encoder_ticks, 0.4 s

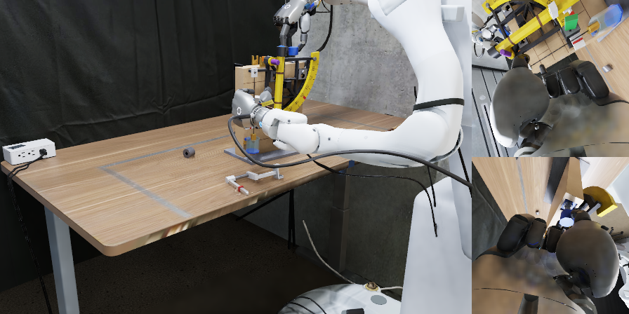R joints 18 -45 -64 -72 11 62 63, 510 -75 331, 1 0 -100, -43 -90 0, 28, tips -80 -144 223, -78 -181 224, -38 -138 130, -17 -140 127, 0 -149 119. L joints 92 10 -7 -122 -7 -11 -10, 430 159 234, 36 -93 -3, 91 35 -23, 30, tips -56 151 219, -57 192 220, -22 149 125, -2 151 121, 15 158 110. Camera -520 1135 496, 69 -64 -32, -68 -73 0
2252,1532,1322,1227,2172,2748,2769,28,-80,-144,223,-78,-181,224,-38,-138,130,-17,-140,127,0,-149,119,3094,2157,1964,654,1970,1928,1932,30,-56,151,219,-57,192,220,-22,149,125,-2,151,121,15,158,110

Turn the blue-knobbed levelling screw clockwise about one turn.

2180,1373,1379,929,2088,2439,2650,20,-81,-144,223,-78,-181,224,-38,-138,130,-17,-140,127,0,-149,119,3094,2157,1964,654,1970,1928,1932,30,-56,150,219,-57,192,220,-22,149,125,-2,151,121,15,158,110
